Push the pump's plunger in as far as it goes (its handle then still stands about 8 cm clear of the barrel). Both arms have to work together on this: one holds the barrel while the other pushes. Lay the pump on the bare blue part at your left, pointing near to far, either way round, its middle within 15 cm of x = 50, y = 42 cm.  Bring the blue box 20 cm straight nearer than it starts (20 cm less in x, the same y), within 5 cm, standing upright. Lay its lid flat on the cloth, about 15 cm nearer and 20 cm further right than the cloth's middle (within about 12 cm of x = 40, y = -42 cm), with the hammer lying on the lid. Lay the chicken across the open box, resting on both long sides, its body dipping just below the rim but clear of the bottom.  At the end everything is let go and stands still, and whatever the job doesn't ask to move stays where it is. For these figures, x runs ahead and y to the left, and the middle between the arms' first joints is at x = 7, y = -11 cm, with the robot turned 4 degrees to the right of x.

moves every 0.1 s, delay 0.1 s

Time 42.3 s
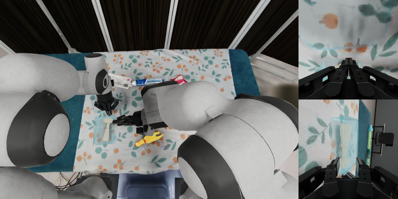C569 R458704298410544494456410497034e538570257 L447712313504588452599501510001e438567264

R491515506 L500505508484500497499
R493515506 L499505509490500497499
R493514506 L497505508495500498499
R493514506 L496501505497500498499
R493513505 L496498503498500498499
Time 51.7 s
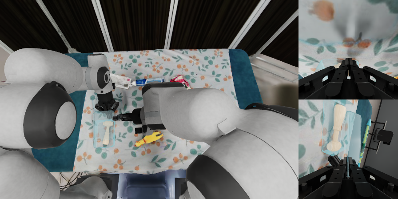C569 R458696301410544504456412483003e540566250 L447713308506579439599500510001e438572269

R516524482483497500497
R512523486487497501497
R509523490492497502497
R505522492495496502497
R503521494497496502497
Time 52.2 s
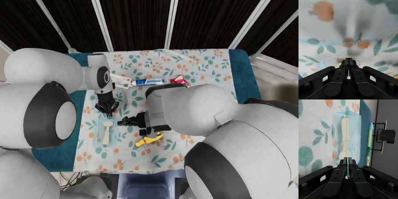C569 R463703297411545498455411497003e540568253 L447713308506579439599500510001e438572269

R502517497499496501497
R501512500500496502497
R500508502500496502497
R500505502500496502523
R500505502501496502523
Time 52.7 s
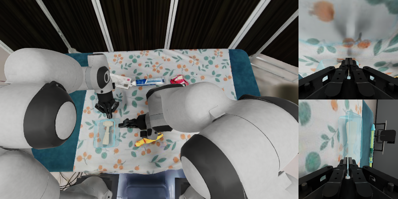C569 R463707295411545497455411499003e539570256 L447713308506579439599500510001e438572269

R501505501500496501523
R501505500500496501511
R501505500500497501500
R500504501
R500503500
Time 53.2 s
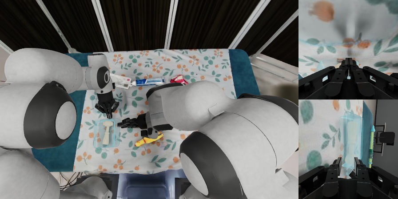C569 R464707295411544495456410498026e539571257 L447713308506579439599500510001e438572270

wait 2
R500498499
R500498500
R497498499
R494498499
R493498499
R490499498
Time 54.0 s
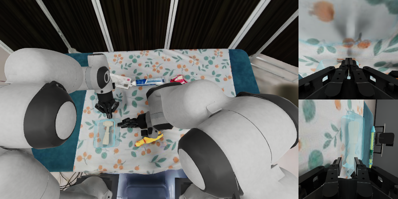C569 R463708296410544494456410497026e539572259 L447713308506579439599500510001e438572270

R488500498
R488501498
R491502499
R493503500
R495503500
